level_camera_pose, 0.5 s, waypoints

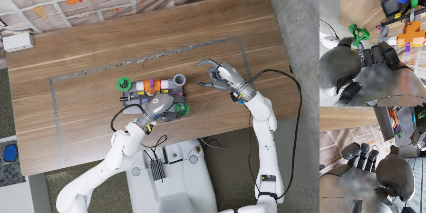R 164 1060 307, -93 36 6, 2 21 -98, 61, tips -58 -124 241, -56 -199 240, -11 -127 172, 11 -127 167, 23 -134 139. L 92 1072 170, 60 80 -4, 3 3 100, 12, tips -67 153 217, -68 175 219, -32 148 127, -13 151 125, 2 166 111. Camera 1384, 0 99 16, 100 0 0
R541765327407536506502521402061t500500500i500500500m500500500r500500500l500500500 L523768293560580496503503600012t500500500i500500500m500500500r500500500l500500500

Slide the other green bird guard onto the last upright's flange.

R541765327407536505502521402063 L515754312560580502494502600000
